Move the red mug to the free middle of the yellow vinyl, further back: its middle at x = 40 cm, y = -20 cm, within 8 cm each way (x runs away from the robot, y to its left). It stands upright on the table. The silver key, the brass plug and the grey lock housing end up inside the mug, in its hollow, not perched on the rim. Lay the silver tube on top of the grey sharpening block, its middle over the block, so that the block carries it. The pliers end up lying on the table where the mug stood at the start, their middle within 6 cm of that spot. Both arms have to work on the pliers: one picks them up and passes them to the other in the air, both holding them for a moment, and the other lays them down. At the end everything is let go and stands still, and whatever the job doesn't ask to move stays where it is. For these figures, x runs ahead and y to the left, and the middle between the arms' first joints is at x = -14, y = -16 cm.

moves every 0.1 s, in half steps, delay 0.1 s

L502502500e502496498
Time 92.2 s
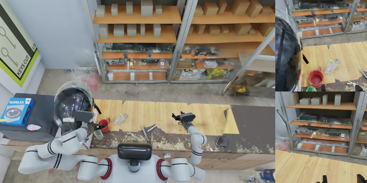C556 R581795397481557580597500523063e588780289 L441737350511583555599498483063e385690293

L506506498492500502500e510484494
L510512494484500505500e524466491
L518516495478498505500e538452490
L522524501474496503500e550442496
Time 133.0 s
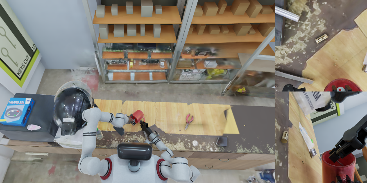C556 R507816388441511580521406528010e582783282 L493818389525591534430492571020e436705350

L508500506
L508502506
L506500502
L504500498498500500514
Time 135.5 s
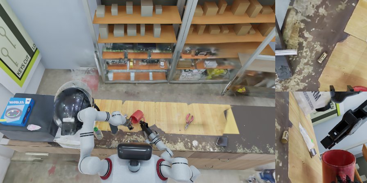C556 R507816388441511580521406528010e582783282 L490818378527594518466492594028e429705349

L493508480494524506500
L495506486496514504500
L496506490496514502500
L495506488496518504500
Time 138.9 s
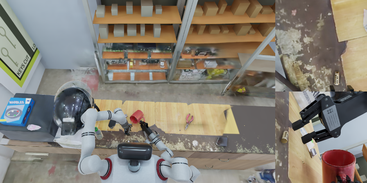C556 R507816388441511580521406528010e582783282 L485828367518598496526500597028e429718352

L492522504500502500500
L494522502500502500495
L496522502500500500495
L498514502
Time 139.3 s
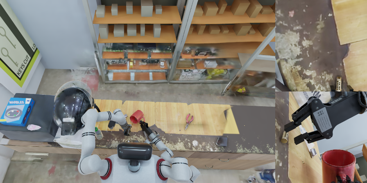C556 R507816388441511580521406528010e582783282 L484832368518598495527500596026e429721353

L500512502
L500514502
L500514500
L500512500
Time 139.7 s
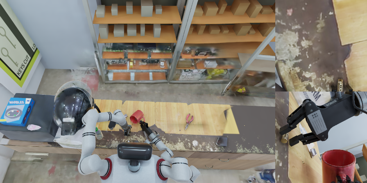C556 R507816388441511580521406528010e582783282 L484835367518598495527500596024e430723353

L500512502
L500508502
L498504502
L498502502500500500476
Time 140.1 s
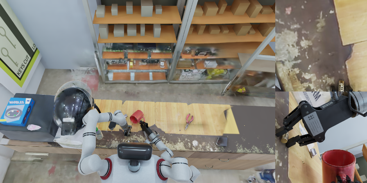C556 R507816388441511580521406528010e582783282 L485836367518598495527500596024e430724353

L500502502500500500476
L500502500500500500488
L500502498500500500490
L500502500500500500490
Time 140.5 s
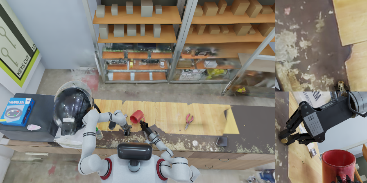C556 R507816388441511580521406528010e582783282 L485837368518598495527500596011e430724353

L500502500500500500490
L500496498
L500488498
L500482502
L500478506
L500478504
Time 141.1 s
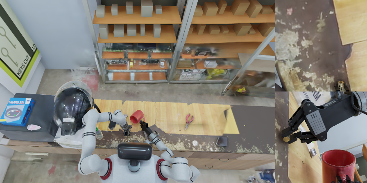C556 R507816388441511580521406528010e582783282 L485835367518598495527500596011e430723353

L498480502
L498486502
L500494502
L500496504
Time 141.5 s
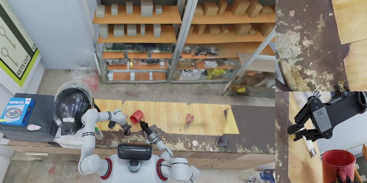C556 R507816388441511580521406528010e582783282 L484832367518598495527500596011e429721352

L500496504
L500498504
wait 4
L498492496502492496490
L494486490504486492490
L490486490504486490490
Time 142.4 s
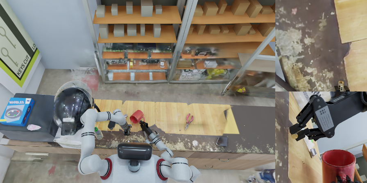C556 R507816388441511580521406528010e582783282 L485830367520598496523499597011e427719352

L488488495505484488490
L490488492505484488490
L490488490504484490490
L492486492503484488490
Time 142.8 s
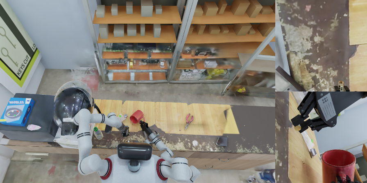C556 R507816388441511580521406528010e582783282 L483827364528596502512495599011e419715349

L490486492505486488490
L490486492506484490490
L492486490506484490490
L492484490505486488490
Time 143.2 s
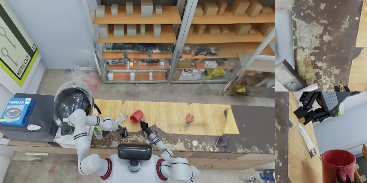C556 R507816388441511580521406528010e582783282 L481824363535593509498491600011e413711346

L492484492505484486490
L492484494505480484490
L496482496507478482490
L494484502507474482490
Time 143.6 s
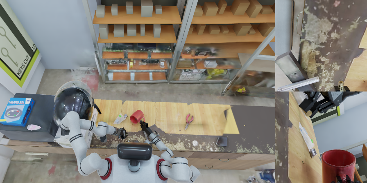C556 R507816388441511580521406528010e582783282 L481820361543588518482489598011e404713342

L496488508507472482490
L499492512507474482490
L505494512505476484490
L507496512503480486490
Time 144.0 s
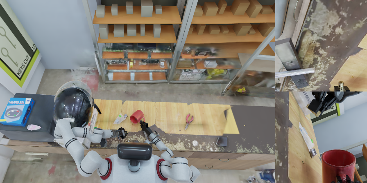C556 R507816388441511580521406528010e582783282 L481817364550581532462487592011e393725334

L511498514503484486490
L509500514503484488490
L509498514504486490490
L511498514502488490490
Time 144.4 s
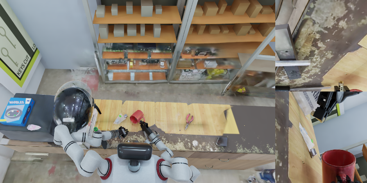C556 R507816388441511580521406528010e582783282 L482816368552575541450488586011e389735329

L511500516502488490490
L511502516502488492490
L511502516502488492490
L511500518504488492490e503552478
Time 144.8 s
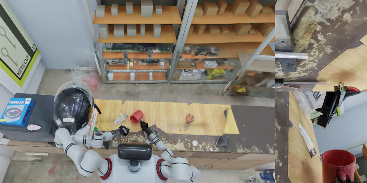C556 R507816388441511580521406528010e582783282 L484816371553571547442490581011e389743326

L509500518504488492490e505554474
L511502514502488492490
L511502516502490492490
L511500518502490492490
